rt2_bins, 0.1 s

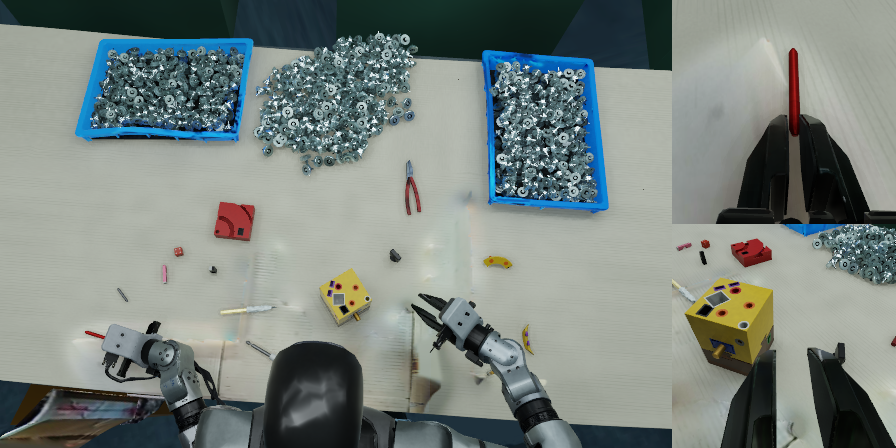R 236 -152 150, 53 77 -35, 82 -57 0, 16. L 143 422 9, 18 85 -50, 97 -22 -3, 6. Camera 42 -8 1158, 31 1 -95, 7 -100 1

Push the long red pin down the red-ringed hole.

0 128 128 128 128 128 128 205 137 126 138 131 121 120 255
